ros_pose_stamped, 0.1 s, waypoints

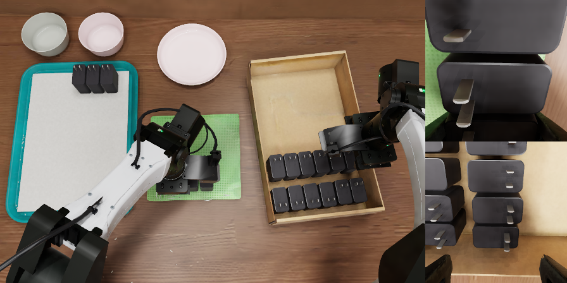R 355 -311 133, -1 0 -100, 99 13 -1, 67. L 305 84 55, -1 2 -100, -100 -3 1, 56. Camera 149 2 877, 28 0 -96, 1 -100 1
right_pose: {position: {x: 0.3553, y: -0.3107, z: 0.1327}, orientation: {x: -0.659, y: -0.752, z: 0.004, w: 0.003}}
right_gripper: {position: 0.0668}
left_pose: {position: {x: 0.3048, y: 0.0836, z: 0.0554}, orientation: {x: -0.719, y: 0.695, z: 0.011, w: 0.002}}
left_gripper: {position: 0.0562}

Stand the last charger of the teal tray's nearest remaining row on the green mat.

right_pose: {position: {x: 0.3551, y: -0.3103, z: 0.1328}, orientation: {x: -0.660, y: -0.751, z: 0.005, w: 0.004}}
left_pose: {position: {x: 0.3099, y: 0.0787, z: 0.0654}, orientation: {x: -0.719, y: 0.695, z: 0.008, w: -0.001}}
left_gripper: {position: 0.0832}
